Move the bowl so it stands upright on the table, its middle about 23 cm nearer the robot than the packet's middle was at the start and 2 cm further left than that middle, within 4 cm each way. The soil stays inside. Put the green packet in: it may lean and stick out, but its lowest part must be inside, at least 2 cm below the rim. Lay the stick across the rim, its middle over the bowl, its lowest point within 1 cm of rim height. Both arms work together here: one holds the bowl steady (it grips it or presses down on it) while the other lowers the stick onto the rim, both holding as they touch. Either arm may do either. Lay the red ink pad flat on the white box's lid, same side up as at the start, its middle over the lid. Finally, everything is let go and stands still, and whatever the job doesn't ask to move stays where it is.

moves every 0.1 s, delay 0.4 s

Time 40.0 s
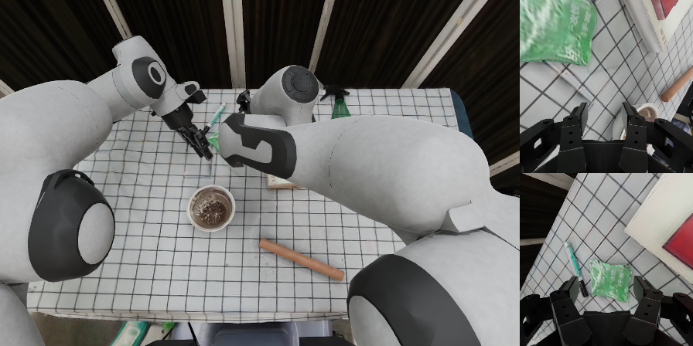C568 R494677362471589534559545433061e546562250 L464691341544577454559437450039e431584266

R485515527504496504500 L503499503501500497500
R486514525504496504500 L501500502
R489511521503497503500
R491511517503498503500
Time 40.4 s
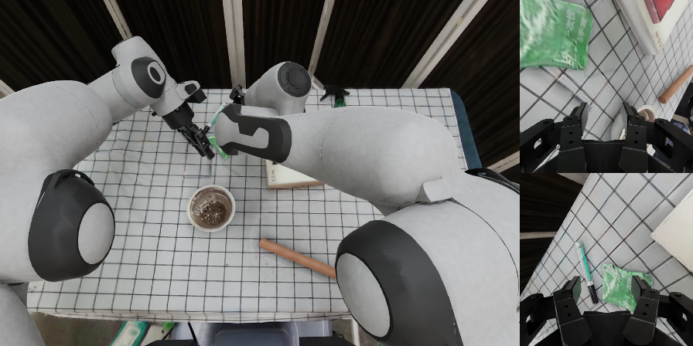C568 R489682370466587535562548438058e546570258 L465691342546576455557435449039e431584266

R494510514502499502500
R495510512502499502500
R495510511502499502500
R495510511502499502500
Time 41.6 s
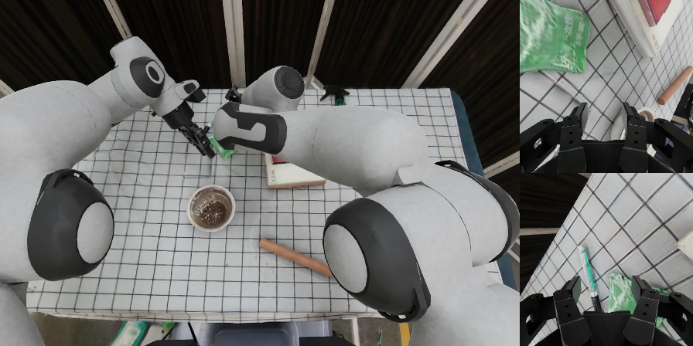C568 R485690376462586535562551440058e545580265 L466691342548576456555435449039e431584266

R499502505
R500502503
hold
hold
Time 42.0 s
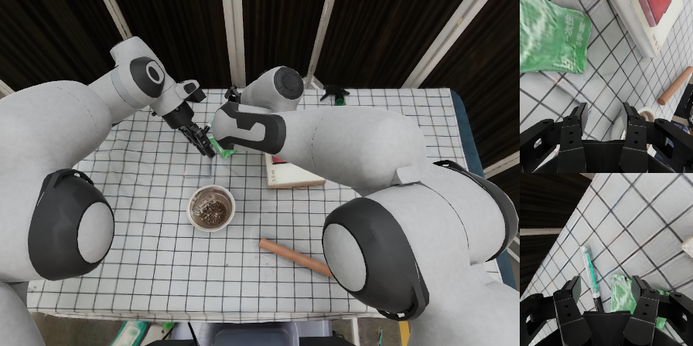C568 R484690377462585536562552442058e545581265 L466691342548576456555435449039e431584266

hold
R500498499
hold
hold
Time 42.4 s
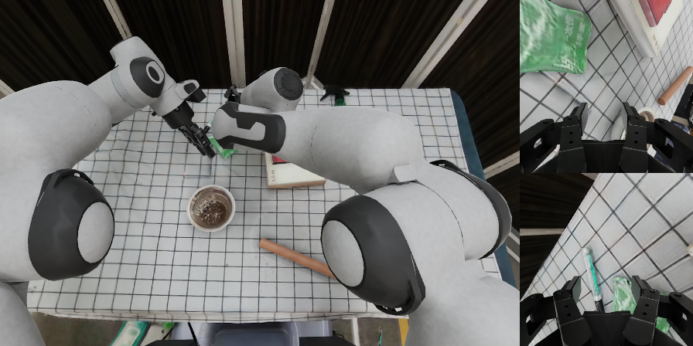C568 R484691378461585537562553442058e545582266 L466691342548576456555435449039e431584266

hold
R501499498
R501499498
R501499498
R501499498
R501499498
R501500498
R501500498
R501500498
R501500498
R501500498
R503511502499502500500 L502511505499502500500
R504523506499504500500 L504522511499504500500
R503530506499504500500 L504530512500504500500
R501535507500503500500 L504536510500504500500
R498532507 L503533507500503501500
R495528508 L502527505501503501500
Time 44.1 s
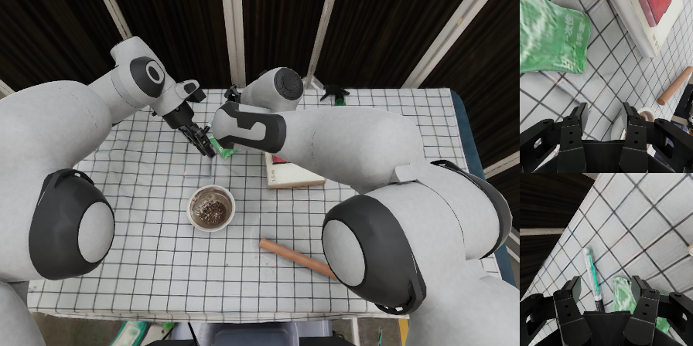C568 R484691378461585536562553442058e546582267 L466691343548575455555434449039e431585266

R494521510 L501519505502503501500
R493517510 L500513505502503501500
R493514511 L499511505503503501500
R494513511 L499511504503503501500
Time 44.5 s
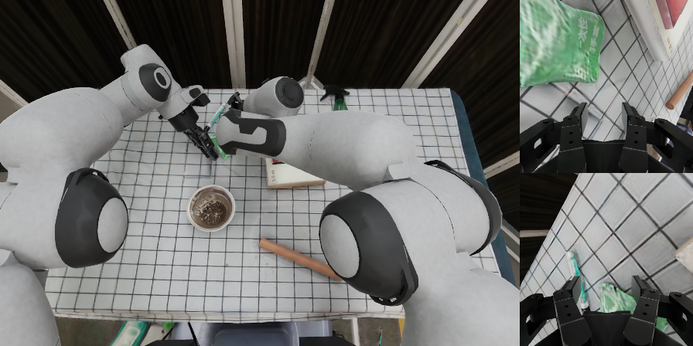C568 R486699377462585536561552440058e546586268 L467700344548574453554433450039e431593270

R495513511 L499512503503503501500
R495514510 L499513503503503501500
R495514510 L500514504503503501500
R495515509 L500516504503503501500
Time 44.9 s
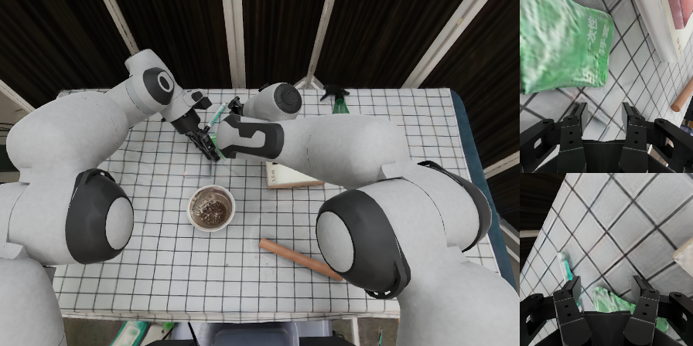C568 R485703377462586536561552440058e545588270 L468703345548574453554433450039e431596271

R493516508 L502515505503503501500
R492515507 L503515507503503501500
R490515505 L505513509503502501500
R488513503 L507511511503502501500
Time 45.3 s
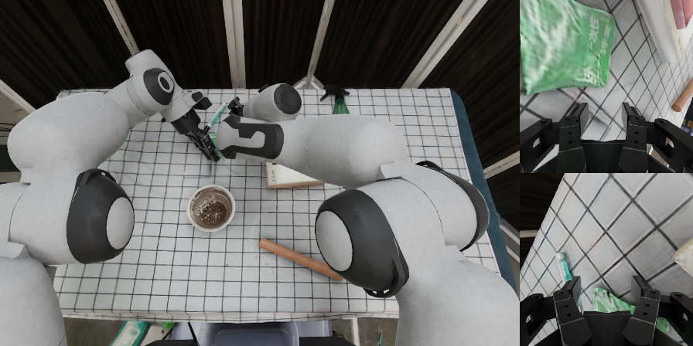C568 R485704377462585536561552440058e545589270 L467704345548574453554433450039e431597271

R486512501 L508510512503502501500
R486511499 L508509511503502501500
R487511498 L509509510502502501500
R488511498 L509509509
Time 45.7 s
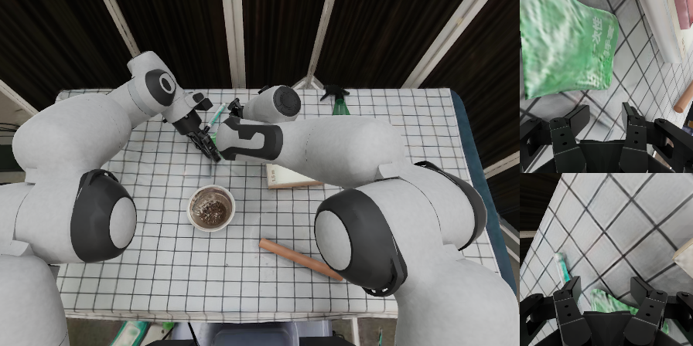C568 R485705377462585536561552440058e545589270 L468705345548574452554432450039e432598272

R489510497 L509508509
R490510496 L509508508
R490510495 L509508507
R490510493 L510508508
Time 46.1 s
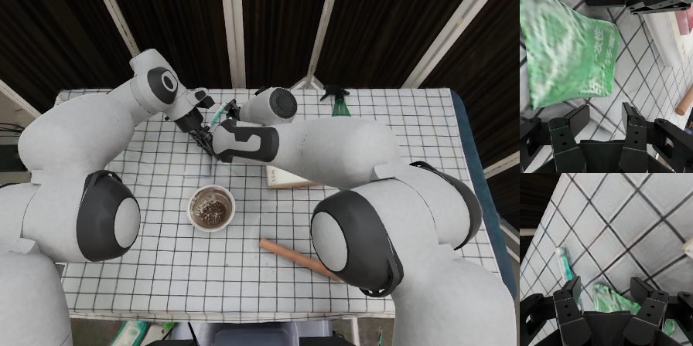C568 R482705376462585537562553442058e544590270 L469705348548574453553433448039e432601272

R490507492 L509505507
R490505492 L509503506
R491500491 L509497505
R491496490 L508491504
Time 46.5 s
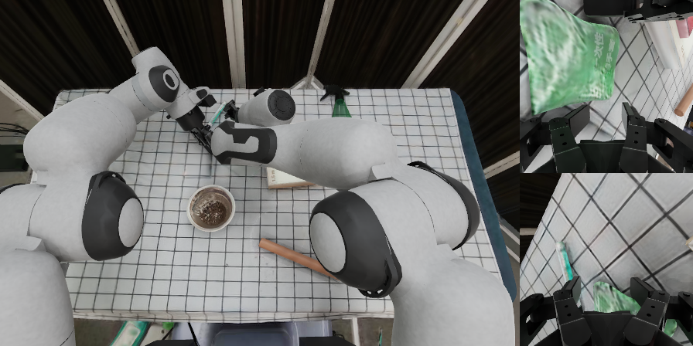C568 R482705376462585538562553442058e544590270 L470705348548574452553433449039e433602273

R491487490 L508482503
R492480489498502501500 L508472503
R490470489498498501500 L510461501503497501500
R489463488497494500500 L511454500503493501500
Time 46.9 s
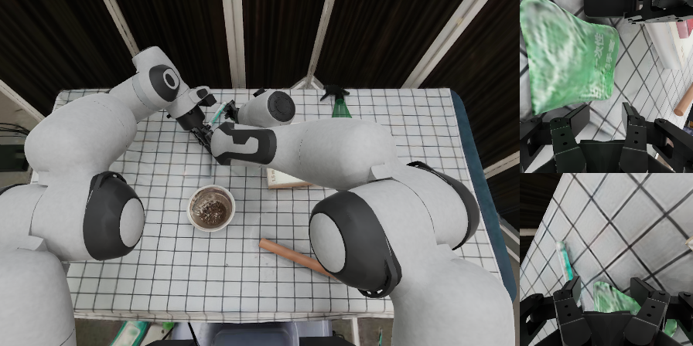C568 R482705376462584538561554442058e543589270 L470705349547574452553433449039e433603273

R486459487496487500500 L513450498502486501500
R483457486496481500500 L516448495502480500500
R482462485496477500500 L517453495503475499500
R479468485495475501500 L517460495504473499500
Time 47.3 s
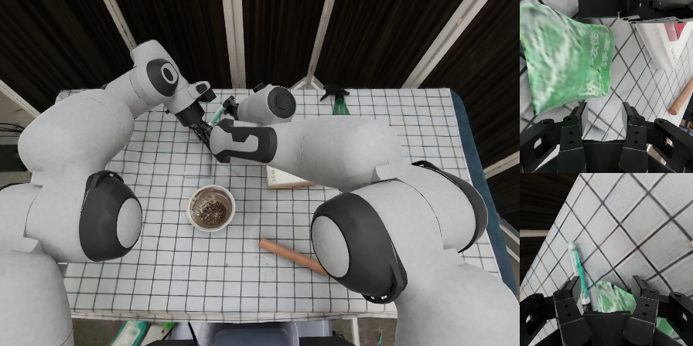C568 R482699377462584540562555444058e544586268 L470699350547574452554433449039e433599272

R477483484495474501500 L516473496504472499500
R475495484495473501500 L515484497505472500500
R474503484495473501500 L514493499505471500500
R472509486495474502500 L513497501505471501500
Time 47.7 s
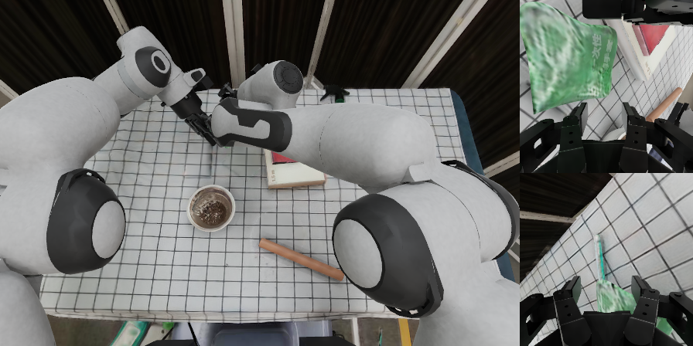C568 R480684377456584532572554457058e549580266 L474685349554574461564433462039e432585266

R474512488495481503500 L510497503504478501500
R474512489495482503500 L509495504504479501500
R474511489495481503500 L510493506504478501500
R477510489495484503500 L509492507505482501500
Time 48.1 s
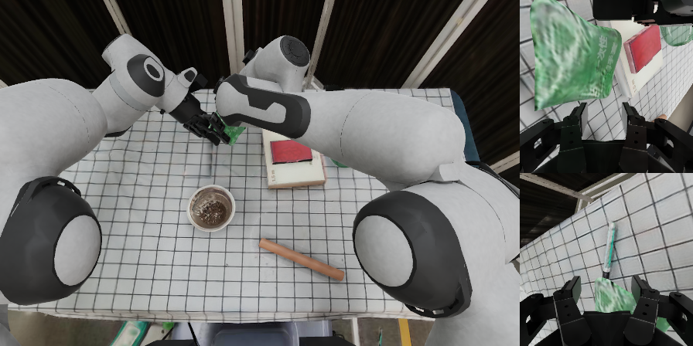C568 R479679376452585521582552475058e553580266 L477682347562574474571433477039e432575260

R477509488494482503500 L509491507505480501500
R476509486494480503500 L510490508505478501500
R478509486494483503500 L508490508505481501500
R479509487494489504500 L504490507505487502500
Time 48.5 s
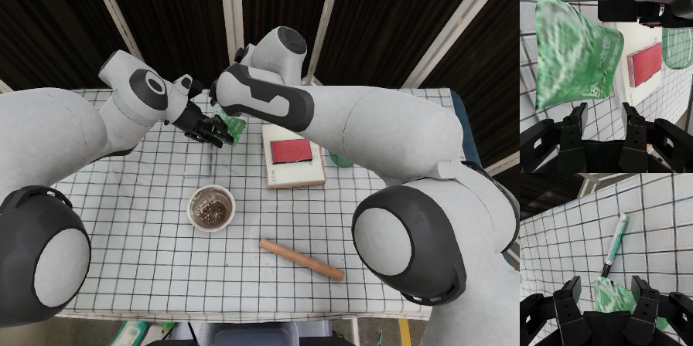C568 R476680375450586512586551490058e554584268 L479683347565574486574433491039e433570256

R481509488494494504500 L500490507505492502500
R483509488494496503500 L499490507505495501500
R485509488495497503500 L499490507505496501500
R485509488495498503500 L499490507505496501500
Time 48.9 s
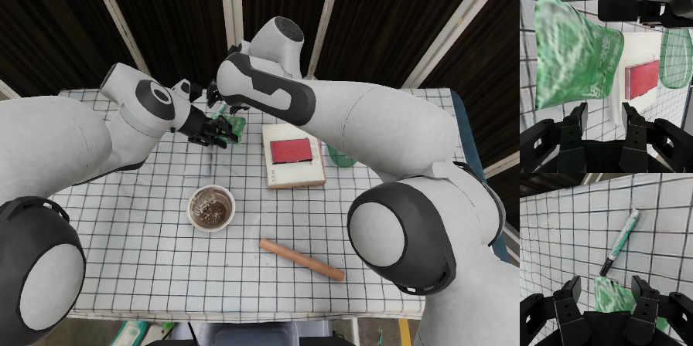C568 R474680374450586503586550504058e553588270 L482683347567574497575433503039e434567253

R485509488495498502500 L499490507505496501500
R486509488495498502500 L499490507505496501500
R486509488494498502500 L499490507505496501500
R484510477494498502500 L498490496501496500500
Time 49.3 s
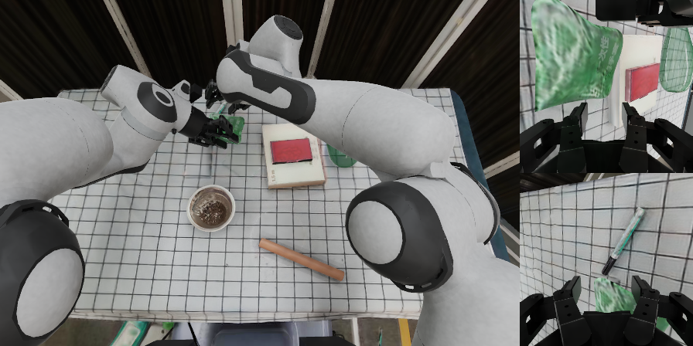C568 R473680374449586502586551506058e553589271 L482683347566575498575434505039e435566253

R483510466493498501500 L496489485498496499500
R481510452492498499500 L494488471497496498500
R482508441492499498500 L491486461498497497500
R487505442493500497500 L490485462499497497500
R491502438493501496500 L489484459500497497500
R494501436492501496500 L489484456501498496500
R496501440493502496500 L489486459502498497500
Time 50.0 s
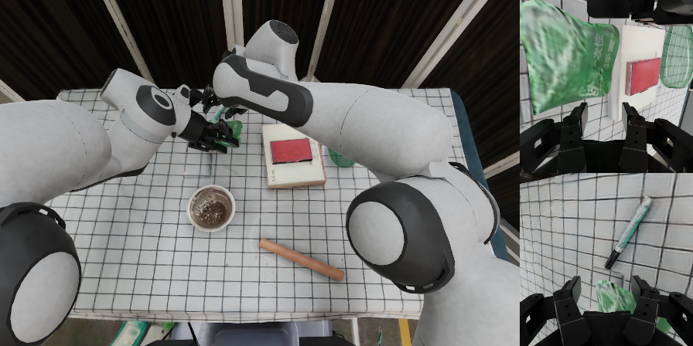C568 R470682369449586499586551507058e553588270 L482683343567574495574433509039e434564251

R496502438492502496500 L488487457503498497500
R496502437492502496500 L488487456503498497500
R496502441493503497500 L488488460503498497500
R496501440493503497500 L487487459502497496500
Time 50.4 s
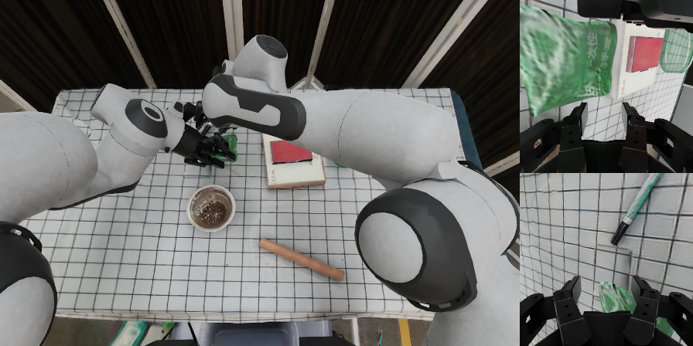C568 R466683357452587496587549507058e553581267 L481682331570571492572432514039e433559246

R496501438493503496500 L487487457501497496500
R497501444493503497500 L488488463502497496500
R497501442493503497500 L487488461503497497500
R496501441493503497500 L487489460503497497500
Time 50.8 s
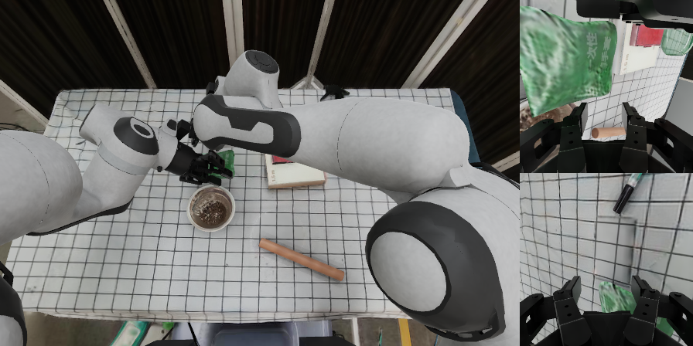C568 R465683344455589493589545506058e553574262 L479681318572569490569430517039e433554239

R498500451494503497500 L489490470504497498500
R498502452494503496500 L488491471503497498500
R497504452494503496500 L488492472502497497500
R497514455494503494500 L487498476498496495500
